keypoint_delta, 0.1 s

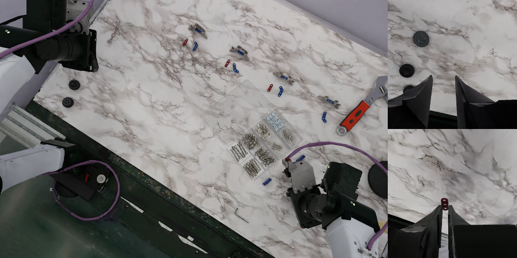R 287 734 -104, -1 100 -1, 96 1 29, 8. L -288 647 308, 11 89 45, 97 0 -22, 29. Camera 770, -1 98 19, 100 1 0

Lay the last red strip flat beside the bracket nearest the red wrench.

R499494500510500507495499501 L500500500504500499496500501
